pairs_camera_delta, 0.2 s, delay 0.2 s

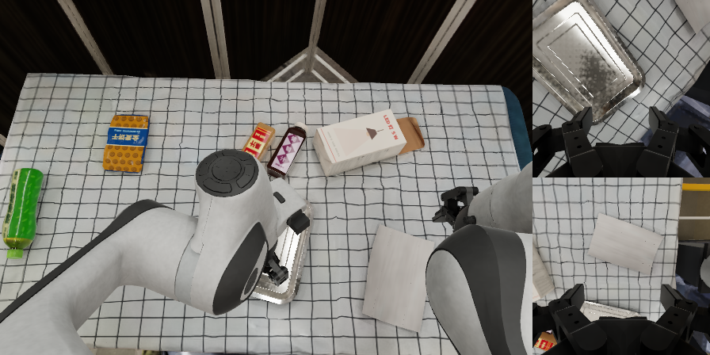R 277 110 564, 0 36 93, -1 93 -36, 85. L -6 154 677, 11 49 86, 61 65 -45, 63. Camera 872, 1 -36 -93

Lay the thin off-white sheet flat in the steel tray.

R: position x=+1 y=-1 z=+1 rotation rx=-0.1 ry=+0.0 rz=-0.1 | L: position x=+63 y=+12 z=+31 rotation rx=-3.5 ry=-1.8 rz=-9.7 grip=-5
